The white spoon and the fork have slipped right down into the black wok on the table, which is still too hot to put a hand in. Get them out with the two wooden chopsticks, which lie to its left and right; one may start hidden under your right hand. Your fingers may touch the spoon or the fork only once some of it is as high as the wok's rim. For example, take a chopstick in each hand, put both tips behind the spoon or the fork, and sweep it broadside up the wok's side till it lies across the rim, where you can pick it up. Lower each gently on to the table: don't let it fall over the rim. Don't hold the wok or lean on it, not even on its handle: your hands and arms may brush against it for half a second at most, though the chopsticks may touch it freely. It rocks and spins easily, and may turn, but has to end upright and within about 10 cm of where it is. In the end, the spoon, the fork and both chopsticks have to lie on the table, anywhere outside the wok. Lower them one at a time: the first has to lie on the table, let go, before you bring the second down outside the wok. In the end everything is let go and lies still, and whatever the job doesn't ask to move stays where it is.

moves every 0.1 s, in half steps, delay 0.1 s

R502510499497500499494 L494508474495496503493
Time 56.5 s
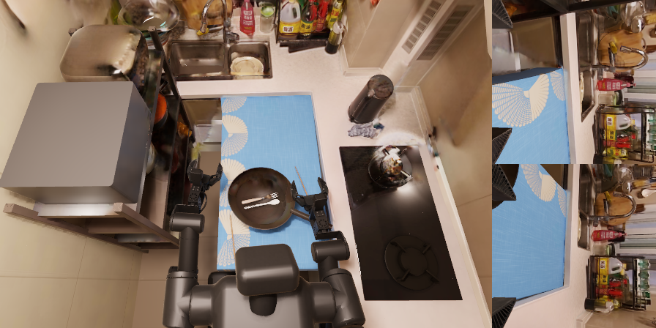C565 R560781368488525596599500513108e573776222 L451788394516529594599499484108e435780249

R505520497492498497494 L489516448489492505493
R509534496487498495480e548492508 L481528414479488508480e478496444
R514536496486498493482e561490513 L476534392474484510482e473492433
R513542494484496490472 L477536380473486513472
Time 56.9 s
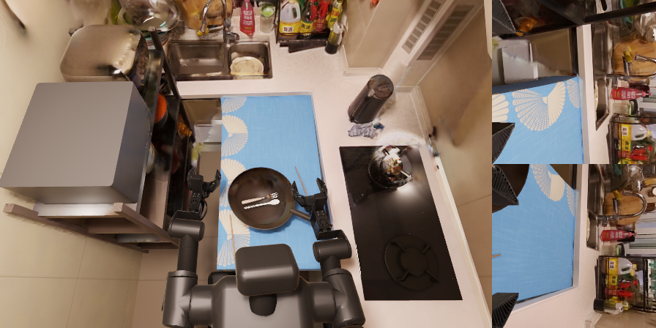C565 R562788367487533594599499514092e577776223 L447793378505542591600503493093e435780240

R510544493484496490479 L481538374474486510480
R511544495485498492472 L490542376476486509476
R511546495483498492480e536492521 L505546378475490507484e505484427
R511546495481496493472e540492523 L535550382475498503483e497480428
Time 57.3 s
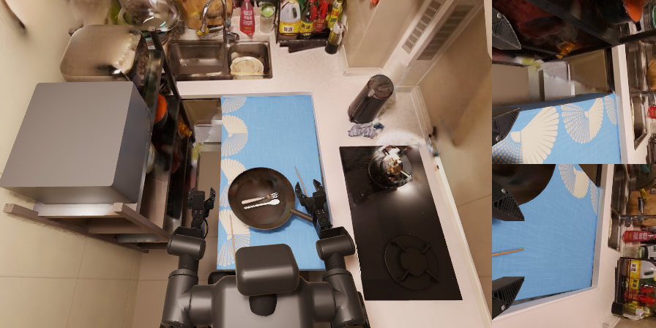C565 R564796366488543589599495516066e583775226 L444800357495556583600509500068e435778228

R514542496482496491481 L546550386477502502489
R511544495480496494483 L558554384478504501486
R508546494476496496491 L560556383479504499490
R509544496474496497493 L563556384479504497486
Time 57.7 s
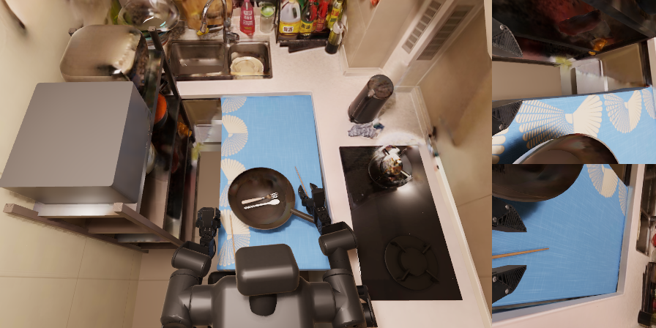C565 R566808363488559580598494520040e588774233 L454812332494569572599511498050e436773212

R510542498474494497500 L560554388477502498490e492464440
R510542498472494498500 L562546393478496495489e507468450
R510544498472494498500 L557540400477490493493
R506542499472494498500 L562534407476484487493
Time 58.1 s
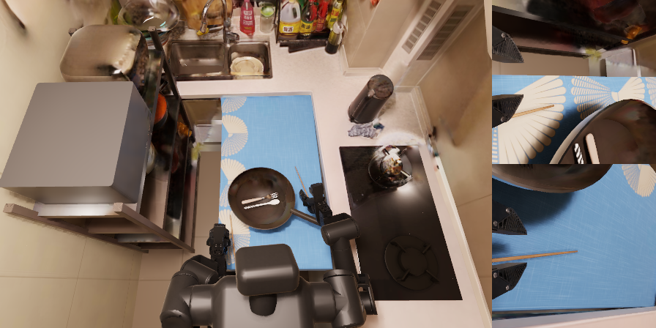C565 R568818361486574565597497525036e590774243 L465821311494579561600508500038e439766201

R507542497472496498500 L557528415478480486495e550474461
R504530500479496499500 L545520432481484489500e527480474
R504522500484496499500e521486541 L532516450485488492500
R503512501490498498500e518488525 L516508477494494496500
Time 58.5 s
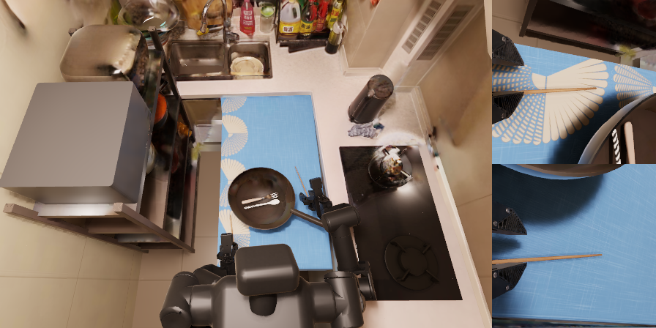C565 R568825360485583553596500527036e591774252 L474825298494586550600501510034e447762195

R509502505 L508504489e496498497
hold
hold
hold
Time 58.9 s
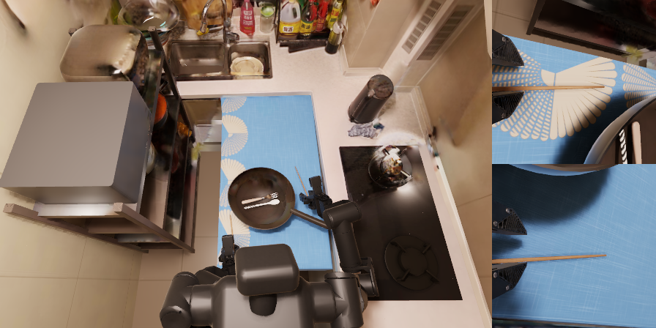C565 R569825360485585551596500528036e593772255 L475825296494587549599501511034e448761193

hold
R504504500 L504504498497500499500
R508510498 L507510497
R513516499497498499500 L509516496497498499500
R516524492495496498500e527484505 L514520491496498500500e480512514
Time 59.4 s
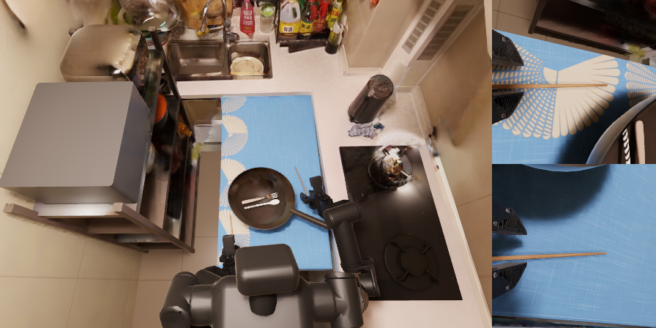C565 R570827360485585550596500528036e595771255 L476827295494588547599500512034e447762194

R515524495495498498494e527484505 L514522491496498500500e470514516
R515524495495500498494 L508524494496500500500
R507518497497500499495 L505516496
R503512496497498499494 L503514496498500501492e470508512
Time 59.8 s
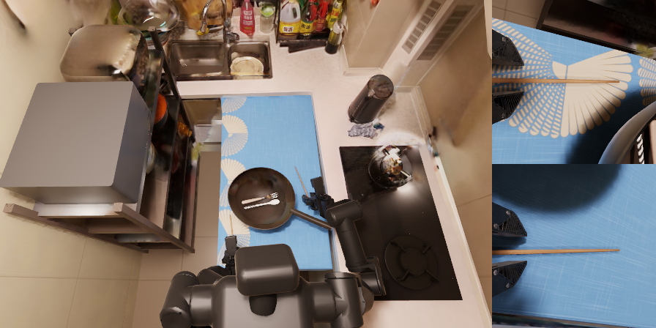C565 R573831359486587547596500529031e598769256 L479831293494590544599500513034e444763196

R501512493497498499495 L500516496498500501492e458510515
R502512495 L500518496498502501493
R502512495498500501494 L500514496497500499493
R502514490497500499495e516490497 L499520489496500500494e470504512
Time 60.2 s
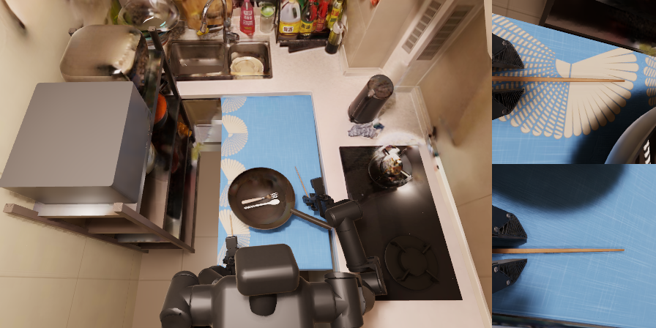C565 R573833359486588546595500530026e600769256 L479833293495590544599500513026e439765198

R502512490e517490499 L498518490e463506515
R506514489497500499494 L499520489496504502493
R506516489496500500495 L499522487496502502494
R506514489495500498479 L499516487496502502477
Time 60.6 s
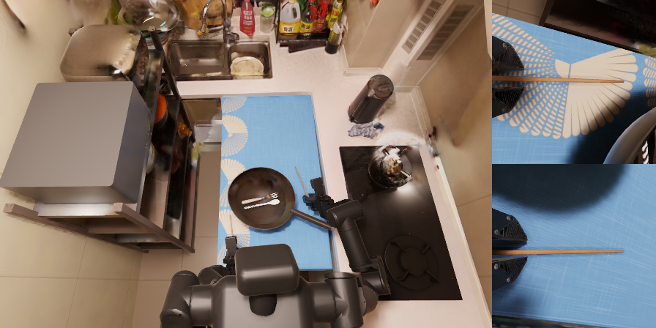C565 R572833359485587547595501530021e601768256 L479833293494590544599500514022e435765200

R507514488496502497480 L499508485496502500479e472502511
R507514488496502497487 L499508485496502500486e472502511
R507514488e511494499 L498510481494502501495e477502508
R507514488e511492499 L496506491497502504495
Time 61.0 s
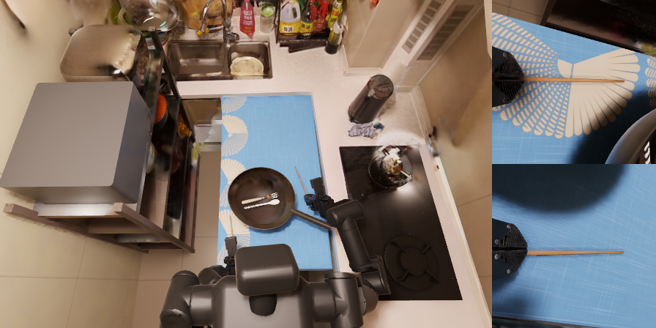C565 R572833359485587547595501530005e601767256 L479833292495590543599499514005e433765201

R508512489 L497504493497502504495
R508510489 L499504494
R507508488 L500504496
R500500500500500500496 L500500500500500500495
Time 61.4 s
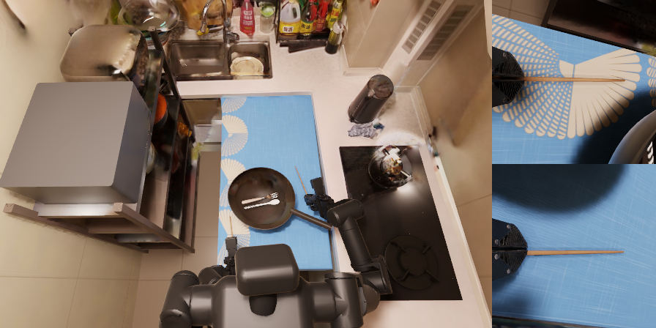C565 R573833358485587546596501530005e603767256 L479833292494590543599500513005e432765201

R500500500
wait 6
R500498500
R500494500
R501488497500500500514
R502482499
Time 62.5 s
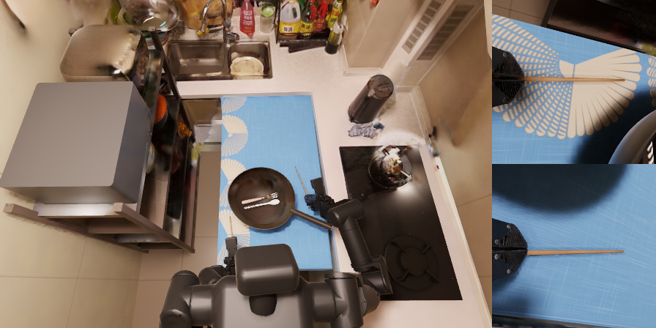C565 R573832358485588546595501530006e603766256 L479833292494590543599500513005e432765201

R503484501500500500518e515488504
R504486500500500500511e520484504
R510488502501500497515
R505490502502500499511
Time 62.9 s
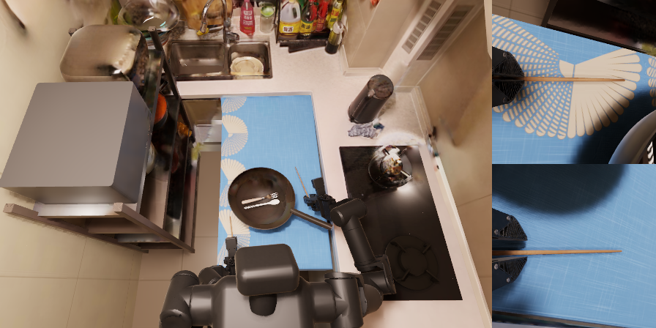C565 R573830357485588545595501530024e605765256 L479833292494590543599500513005e432765201

R502492504502500499507
R504496503
Re508494503
hold
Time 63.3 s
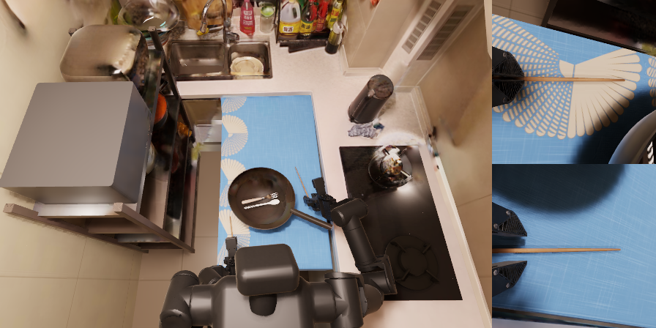C565 R574829357485588546595501530032e606764256 L479833292494590543599500513005e432765201

hold
hold
R499498503
hold
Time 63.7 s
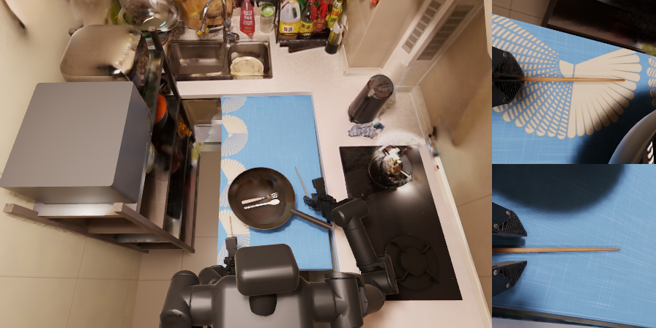C565 R574829357486588546595500530032e607764256 L479833292494590543599500513005e432765201

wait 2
R498500501
R500506500
R499514498
R502522495497500499500
R501526493496500500495e513488505
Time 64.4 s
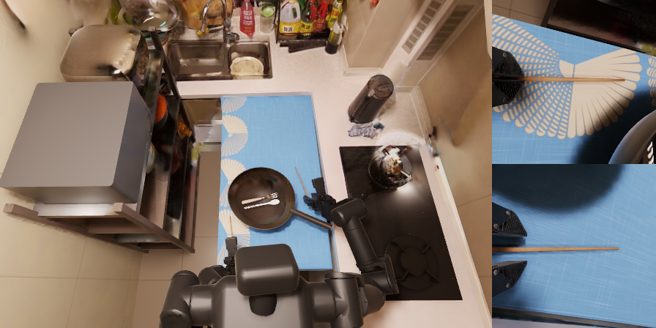C565 R574830358486587546596500530032e607763256 L479833292494590543599500513005e432765201

R502522495497500499495e514486507
R507516497
R503512496
R504512494496498497493
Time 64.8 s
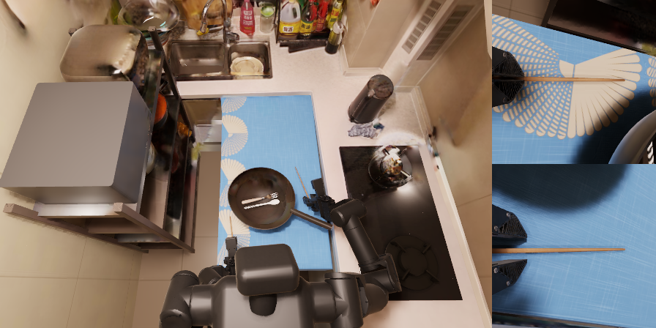C565 R574833358486588546596500530028e608762257 L479833292494590543599500513005e432765201

R503508492495498498493
R504504489497500499474
R506504490497502499476
R507506492497502499485
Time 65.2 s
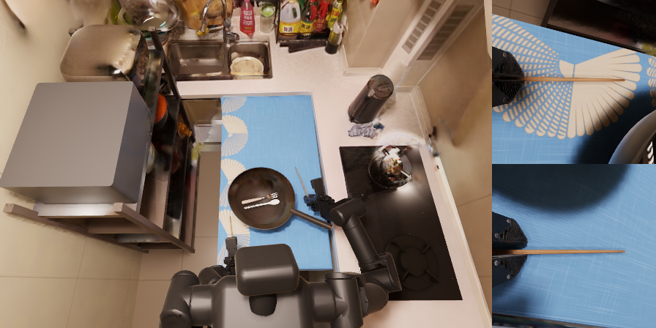C565 R573833358485588545595500530011e608762257 L479833292494590543599500513005e432765201

R505506496
R505506496
R505506496
R502506495
R502504495
R504504494e505494502
R505504496e507494501
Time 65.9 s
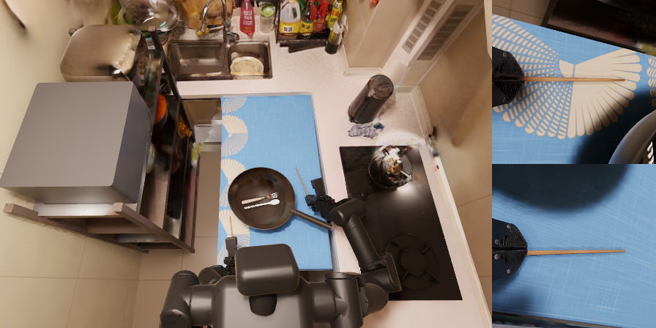C565 R574833357486588545596500530005e609762257 L479833292494590543599500513005e432765201

R505506496
R503506496
R500500500
hold
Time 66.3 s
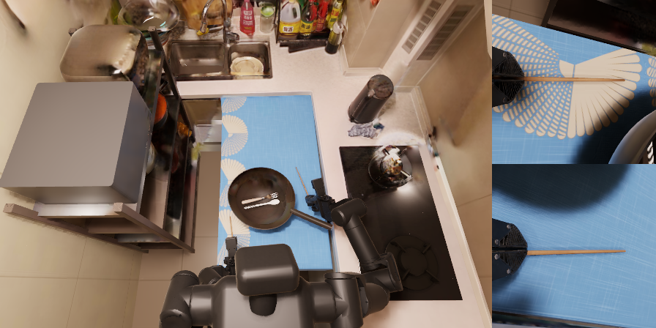C565 R574833357486588545595500530005e609761257 L479833292494590543599500513005e432765201

hold
hold
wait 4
R499490503509490505496 L484490518509498491495
R499478507517482508496 L470482539516496483496
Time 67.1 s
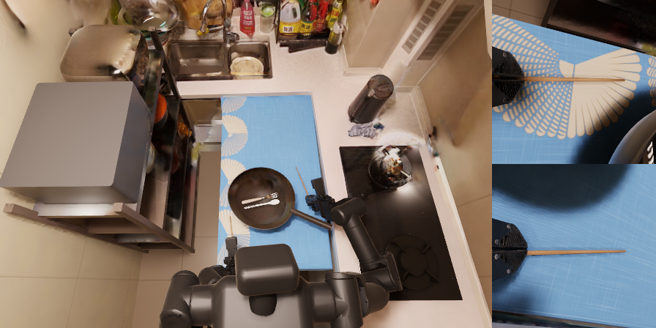C565 R573832358483587547595502532005e612759256 L479833293497590544599496513005e429764201

R506466508526470508496 L447466560528494480495
R500458509531462510496 L442454574535496477495
R504456505534458511496 L451446565539506493495
R502456504535456512496 L466442554540514510495
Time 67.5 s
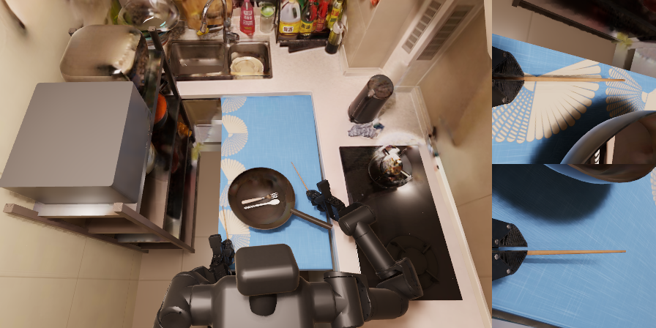C565 R572823362466574557586500551005e620751250 L470826305507579561598482512005e418758199

R509458505536458510496 L493438541538522520495
R510456506537460507496 L505436533536528529495
R508460507536464496496 L514432533538530533495
R506462508538468487496 L514430535540528532495
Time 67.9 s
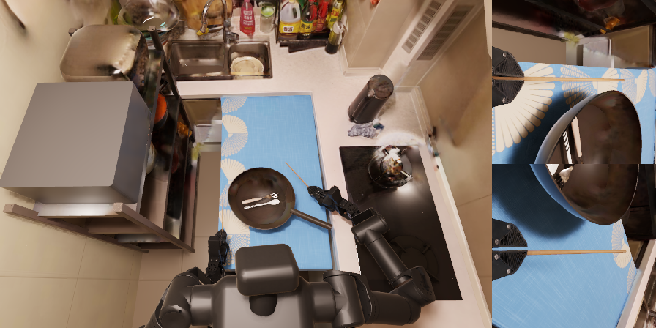C565 R572812364442554561564484575005e625745245 L466812315506558581600503491005e406752203

R498462505541470479496 L514432535540528532495
R497462504543472473496 L514434533539530535495
R495462504544474471496 L511434532539530535495
R495462504544474471496 L511434532539528535495
